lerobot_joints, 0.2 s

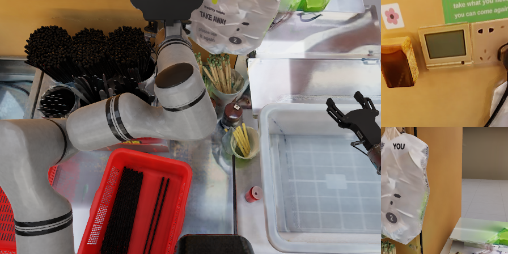R joints 1 108 -42 -122 -110 -76 150, 424 -338 338, 93 22 -29, 23 -97 1, 66. L joints -104 -72 124 77 130 98 -247, 547 88 487, 83 14 -54, 5 -98 -18, 5. Camera 122 37 975, 35 0 -94, 0 -100 0
{"right_j1.pos": 0.6, "right_j2.pos": 108.3, "right_j3.pos": -42.0, "right_j4.pos": -122.1, "right_j5.pos": -110.2, "right_j6.pos": -75.7, "right_j7.pos": 150.2, "right_grip.pos": 100, "left_j1.pos": -104.0, "left_j2.pos": -72.0, "left_j3.pos": 124.0, "left_j4.pos": 77.0, "left_j5.pos": 129.6, "left_j6.pos": 97.8, "left_j7.pos": -247.0, "left_grip.pos": 8}

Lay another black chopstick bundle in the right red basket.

{"right_j1.pos": 0.6, "right_j2.pos": 108.3, "right_j3.pos": -42.0, "right_j4.pos": -122.1, "right_j5.pos": -110.2, "right_j6.pos": -75.7, "right_j7.pos": 150.2, "right_grip.pos": 100, "left_j1.pos": -104.1, "left_j2.pos": -65.2, "left_j3.pos": 115.7, "left_j4.pos": 69.2, "left_j5.pos": 117.0, "left_j6.pos": 97.7, "left_j7.pos": -233.8, "left_grip.pos": 0}
